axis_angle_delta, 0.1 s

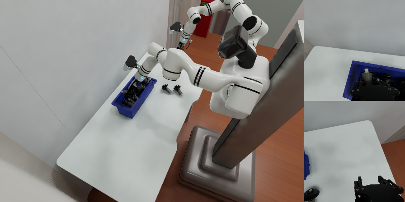R 387 -368 162, 24 -11 -97, -27 -96 4, 52. L 531 131 192, 48 26 -84, 22 -96 -17, 26. Camera 127 691 971, 25 -56 -79, -92 -40 0

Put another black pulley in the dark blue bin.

right position: 0.0 0.0 0.0; rotation: 0.06 0.65 0.75 0.1; gripper: 5.1
left position: 1.1 1.2 -0.7; rotation: 0.70 0.08 -0.71 6.2; gripper: 0.0
